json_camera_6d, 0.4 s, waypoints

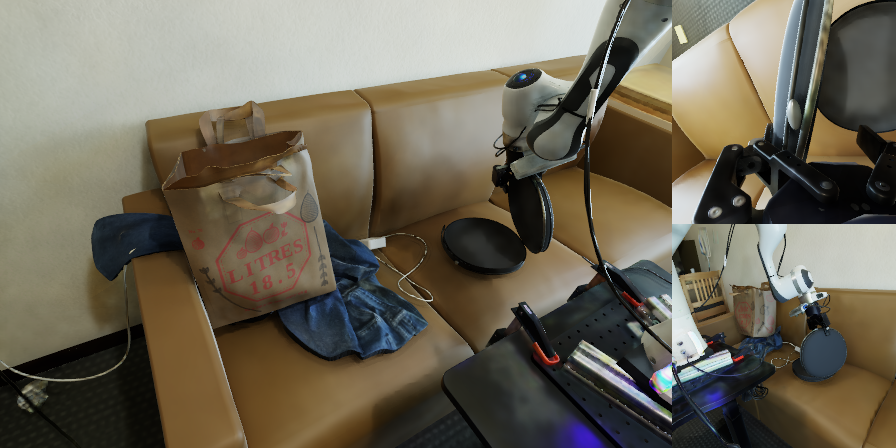R 520 -107 1034, 35 59 72, -93 33 18, 82. Camera 802, 6 -74 -67
{"arm": {"position": [0.520, -0.107, 1.034], "rotation": [0.136, 0.732, -0.667, -0.926, 0.333, 0.177], "gripper": 0.082}}

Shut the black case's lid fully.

{"arm": {"position": [0.460, -0.081, 1.037], "rotation": [0.238, 0.759, -0.606, -0.841, 0.473, 0.262], "gripper": 0.082}}
